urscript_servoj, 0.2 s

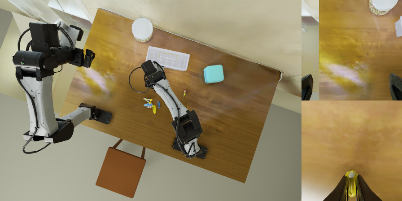R joints 49 126 97 -58 1 41, 285 22 28, 5 2 -100, 15 -99 -1, 14. L joints 13 77 98 -85 7 11, 271 345 308, 46 0 -89, 2 -100 1, 98. Camera 157 -3 942, 3 2 -100, 34 -94 -1
servoj([0.8486, 2.1970, 1.6894, -1.0174, 0.0237, 0.7091]) # right
rq_move(219) # right
servoj([0.2353, 1.3357, 1.7129, -1.4784, 0.1146, 0.1927]) # left
rq_move(0) # left

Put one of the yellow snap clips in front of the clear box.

servoj([0.8453, 2.2116, 1.6728, -1.0102, 0.0244, 0.7075]) # right
rq_move(226) # right
